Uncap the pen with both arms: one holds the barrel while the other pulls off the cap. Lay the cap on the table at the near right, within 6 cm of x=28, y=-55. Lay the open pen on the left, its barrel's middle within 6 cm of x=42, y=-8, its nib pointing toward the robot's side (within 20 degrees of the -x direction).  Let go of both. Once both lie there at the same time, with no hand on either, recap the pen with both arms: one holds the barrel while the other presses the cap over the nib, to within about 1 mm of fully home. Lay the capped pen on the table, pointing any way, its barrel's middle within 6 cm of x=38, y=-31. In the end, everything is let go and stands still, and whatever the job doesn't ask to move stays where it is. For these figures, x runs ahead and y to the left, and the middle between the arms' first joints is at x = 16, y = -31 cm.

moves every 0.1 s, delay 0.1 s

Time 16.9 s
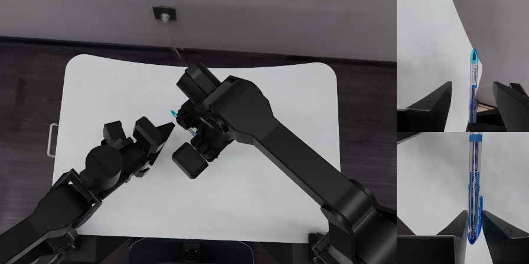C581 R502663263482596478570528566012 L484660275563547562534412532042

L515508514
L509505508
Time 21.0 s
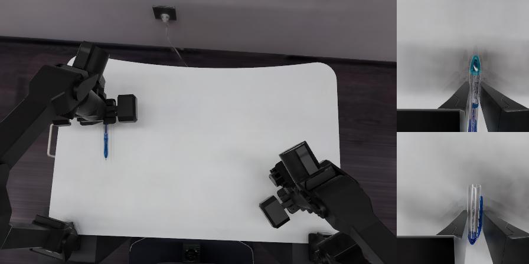C581 R554686239499600495584503554012 L439684284498600498600502506007

L500506500
L500503499
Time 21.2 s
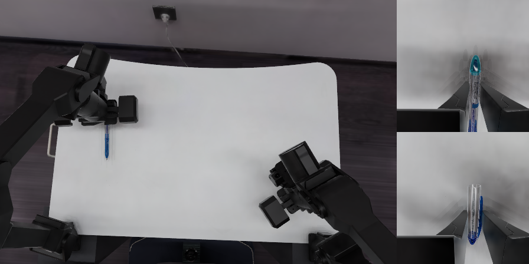C581 R554687239499600495584503554012 L439686284498600498600502505007

hold
hold
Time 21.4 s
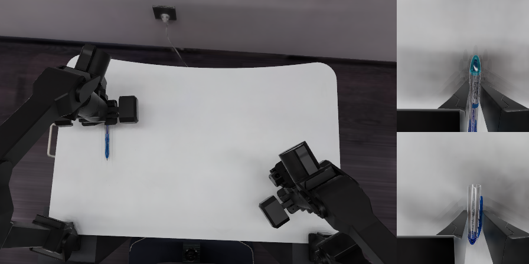C581 R554687239499600495584503554012 L439686284498600498600502505007

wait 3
R500500500501500500523 L501500500500500500528
R500500501501500500523 L501500500500500500528
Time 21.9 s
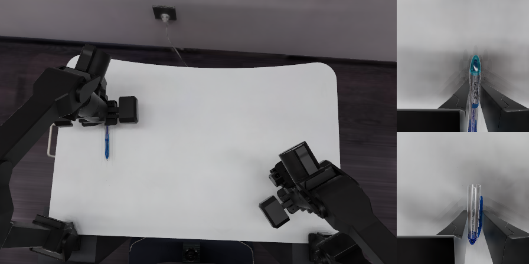C581 R554687239499600495584503554012 L439686284498600498600502505009

R500500500500500500521 L500500501500500500523
hold
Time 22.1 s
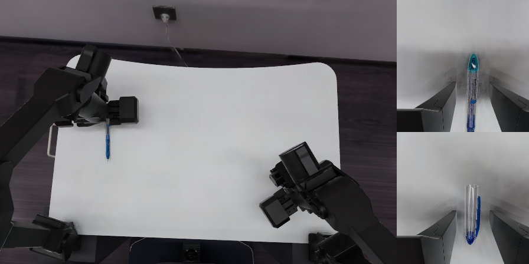C581 R554687239500600496584502554034 L440686284498600498600502505034

hold
hold
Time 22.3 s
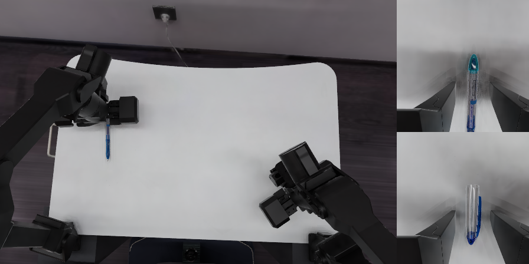C581 R554687239499600496584503554035 L440686284498600497600503505033

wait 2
R500493500 L500492500
R500485500 L500485500
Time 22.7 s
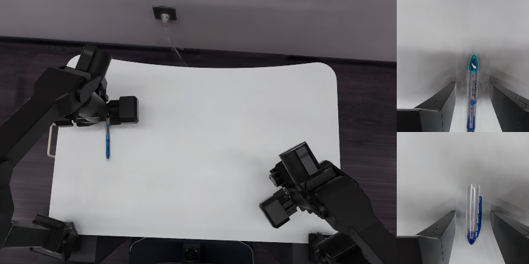C581 R554686239499600496584503554035 L440686284498600498600502505033

R500475500 L500475500
R500470500 L500470499
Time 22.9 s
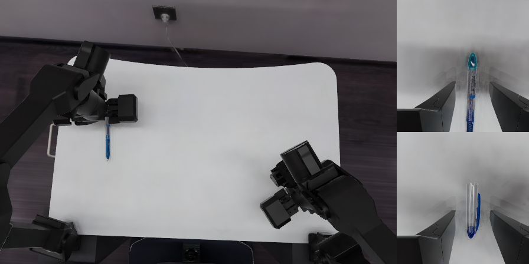C581 R554683239499600496584503554035 L440683284498600497600503505033

R500473500 L500473499
R500479500 L500479500
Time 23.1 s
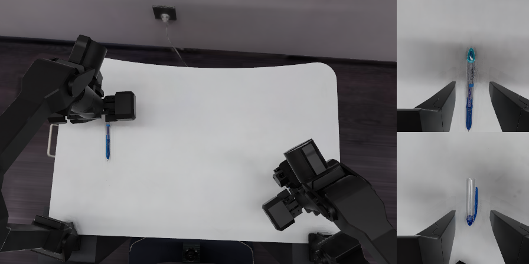C581 R554677239499600496584503554035 L440677284498600497600503505033

R500489500 L500489500
R500496501 L500496500
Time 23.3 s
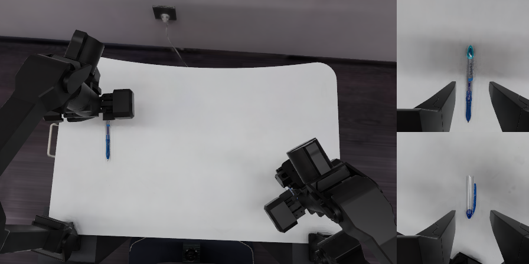C581 R554674239499600495584503554035 L440673284498600497600503505033

hold
hold
